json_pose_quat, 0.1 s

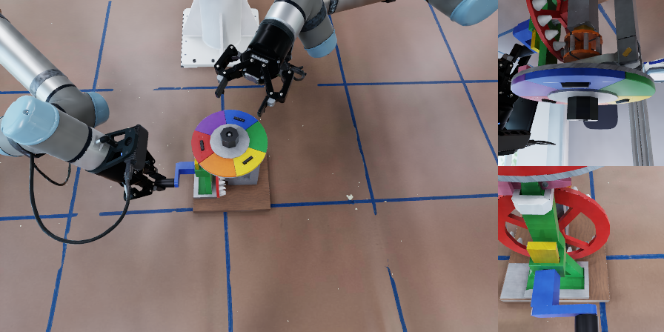R 565 -163 107, 3 51 -86, 100 -4 1, 23. L 499 21 305, 82 -51 -25, 53 85 0, 87. Camera 863 -5 804, -43 7 -90, 7 100 4
{"right": {"position": [0.565, -0.163, 0.107], "rotation": [0.180, -0.693, -0.671, -0.195], "gripper": 0.023}, "left": {"position": [0.499, 0.021, 0.305], "rotation": [0.589, 0.216, 0.760, -0.168], "gripper": 0.087}}

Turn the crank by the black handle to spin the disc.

{"right": {"position": [0.563, -0.161, 0.085], "rotation": [0.180, -0.693, -0.671, -0.193], "gripper": 0.000}}
